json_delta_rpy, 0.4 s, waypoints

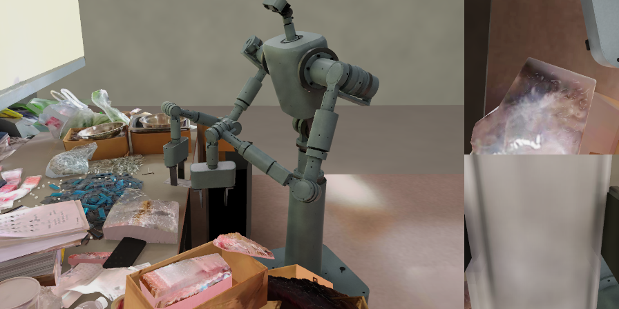R 528 -135 63, 1 1 -100, -66 -75 -1, 57. L 458 176 92, -10 -30 -95, -97 22 3, 81. Base. Head -6 55. Camera 875 1600 821, -31 -89 -34, -95 33 0

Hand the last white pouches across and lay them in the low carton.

{"right": {"position": {"x": -6.6, "y": 27.6, "z": 15.7}, "rotation": {"roll": -0.1, "pitch": 0.3, "yaw": -32.4}, "grip": 0.51}, "left": {"position": {"x": 38.9, "y": -96.1, "z": 21.6}, "rotation": {"roll": -1.4, "pitch": -1.5, "yaw": 4.5}, "grip": 0.93}}
